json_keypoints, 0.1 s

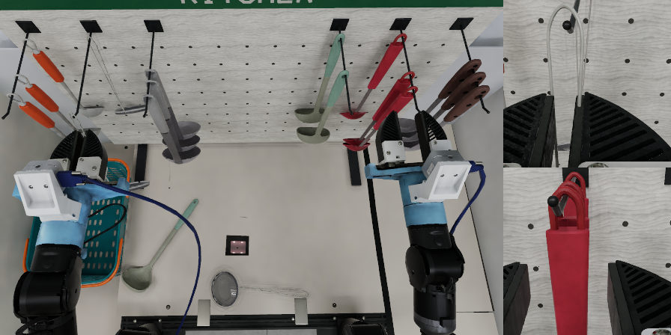R 405 -279 510, 100 1 3, 1 -100 -3, 40. L 376 274 515, 99 3 -16, 3 -100 -1, 10. Camera 148 4 1021, 32 -2 -95, -2 -100 1
{"right": {"points": [285.4, -280.3, 506.0, 404.9, -248.8, 511.0, 405.7, -309.0, 509.4]}, "left": {"points": [257.4, 270.4, 533.8, 376.2, 259.4, 514.5, 375.3, 289.0, 514.8]}}

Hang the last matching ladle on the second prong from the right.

{"right": {"points": [269.4, -279.1, 500.7, 388.9, -246.5, 503.7, 389.9, -307.8, 502.3]}, "left": {"points": [262.4, 269.9, 534.8, 380.9, 263.7, 514.6, 380.3, 283.7, 514.7]}}
